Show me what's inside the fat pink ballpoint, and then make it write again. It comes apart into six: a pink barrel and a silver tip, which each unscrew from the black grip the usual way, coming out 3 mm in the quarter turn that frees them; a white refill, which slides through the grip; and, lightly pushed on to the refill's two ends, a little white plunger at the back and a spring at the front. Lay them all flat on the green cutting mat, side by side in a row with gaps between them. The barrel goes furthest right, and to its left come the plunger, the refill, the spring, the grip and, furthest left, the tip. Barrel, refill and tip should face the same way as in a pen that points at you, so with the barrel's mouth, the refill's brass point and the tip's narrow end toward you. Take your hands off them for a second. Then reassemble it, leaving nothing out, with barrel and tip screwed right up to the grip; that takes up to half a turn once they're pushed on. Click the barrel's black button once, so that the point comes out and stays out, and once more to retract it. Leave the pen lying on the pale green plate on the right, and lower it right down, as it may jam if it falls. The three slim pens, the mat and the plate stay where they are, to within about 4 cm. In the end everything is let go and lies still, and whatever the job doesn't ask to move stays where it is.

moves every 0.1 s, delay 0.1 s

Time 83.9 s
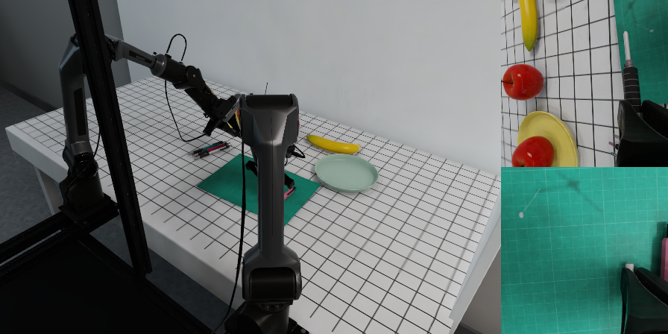C534 R514664456522594526578499437006 L488642501557581513442551437013

R500500500500500500521
R500500500500500500512
hold
hold
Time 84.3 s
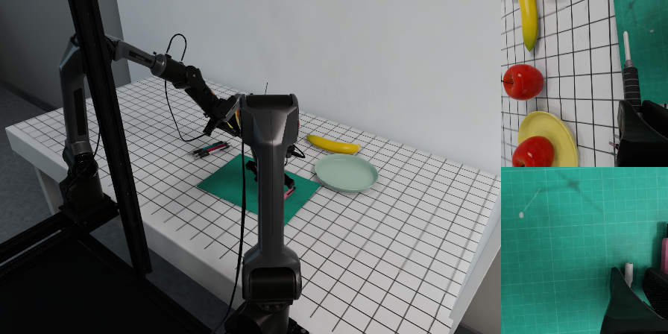C534 R514664456522594526578499437026 L488642501557581513442551437013

hold
R499488500501499500500 L502500494500502500490
R499477500501497500500 L504500489500503500490
R498470501504490502500 L505500485500505500490
R497468501506484503500 L505501483500505500490
R495473501510476505500 L505502479500507500490
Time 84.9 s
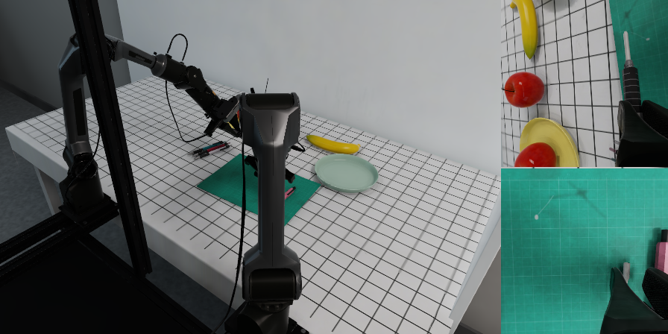C534 R513658457519593530582501443026 L490641498558581511440552439013

R495478502513470506500 L505503476499507500490
R493480505516465506500 L506503470499509501490
R492481506516465506500 L508503465499510501490
R494484507513474504500 L504504474499507501490
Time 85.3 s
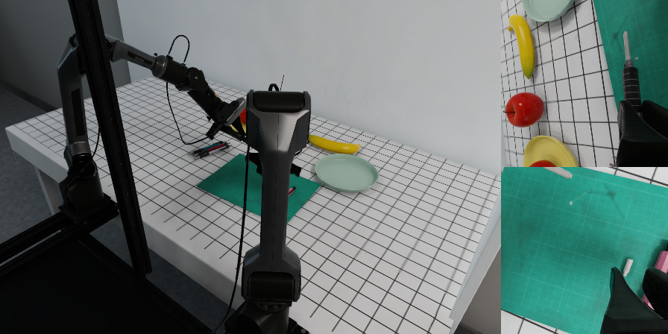C534 R512653456503591542594512468026 L492640491559580507436553444013

R494483507514473505500 L504504470499508502490
R494483506514472506500 L506504464498510502490
R495484505513476505500 L505504471498508502490
R492482504514472506500 L504505472499508502490
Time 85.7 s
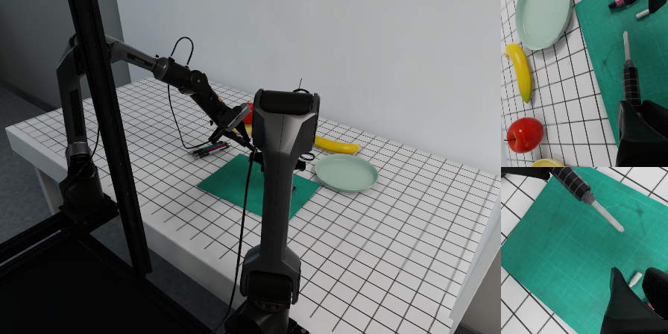C534 R510649458479582553598521505026 L496640480560580501430553452013

R490482502515468507500 L506505472499508501490
R489482502516464507500 L507505473499507501490
R487482504517463508500 L507506477499505501490
R486486506515469507500 L508507483
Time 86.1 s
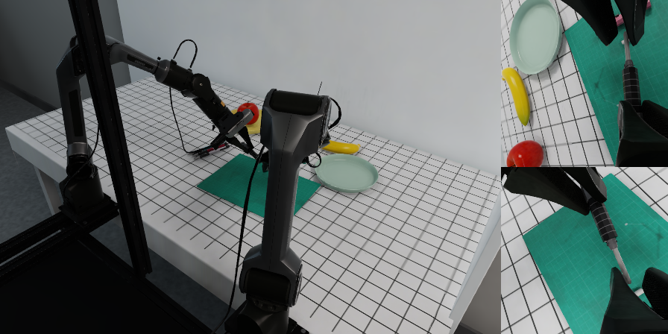C534 R509645459456572554589524540026 L498640472560580496426553458013

R486490505512475506500 L508508487
R486496506508483505500 L506507494
R486501507506490504500 L503506499
R490500507504495504500 L502504501
